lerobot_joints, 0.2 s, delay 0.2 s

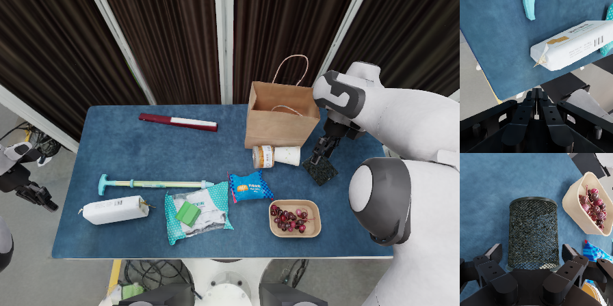R joints -13 39 1 -95 4 99 82, 516 -344 67, -54 21 -82, -47 73 50, 85. L joints 5 17 35 -120 -10 99 14, 332 505 150, -42 -38 -82, -11 -88 46, 1. Camera 182 -27 874, 40 1 -91, 0 -100 -1
{"right_j1.pos": -13.0, "right_j2.pos": 38.7, "right_j3.pos": 0.9, "right_j4.pos": -94.8, "right_j5.pos": 4.5, "right_j6.pos": 98.6, "right_j7.pos": 82.0, "right_grip.pos": 100, "left_j1.pos": 4.9, "left_j2.pos": 17.4, "left_j3.pos": 35.2, "left_j4.pos": -119.9, "left_j5.pos": -9.8, "left_j6.pos": 99.3, "left_j7.pos": 13.8, "left_grip.pos": 1}

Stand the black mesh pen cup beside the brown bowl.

{"right_j1.pos": -12.7, "right_j2.pos": 37.1, "right_j3.pos": 0.8, "right_j4.pos": -101.1, "right_j5.pos": 4.7, "right_j6.pos": 104.5, "right_j7.pos": 81.8, "right_grip.pos": 100, "left_j1.pos": 4.9, "left_j2.pos": 17.4, "left_j3.pos": 35.2, "left_j4.pos": -119.9, "left_j5.pos": -9.8, "left_j6.pos": 99.3, "left_j7.pos": 13.8, "left_grip.pos": 0}
